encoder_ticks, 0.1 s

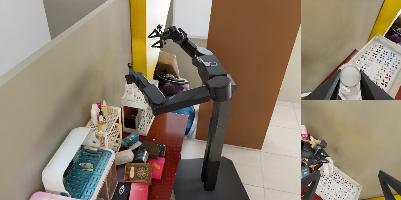R joints -104 74 62 -141 -68 -45 82, 344 -298 711, 93 0 -36, 12 -95 29, 99. L joints 78 -4 -79 75 76 0 -40, 509 -209 468, 28 -78 -56, -94 -34 1, 31. Camera 552 1504 1459, -9 -82 -56, -99 11 0
862,2889,2751,449,1272,1530,2981,99,2935,2005,1144,2901,2916,2044,1594,31

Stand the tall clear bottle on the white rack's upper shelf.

862,2889,2751,449,1272,1530,2981,99,2936,2006,1146,2899,2918,2043,1582,47
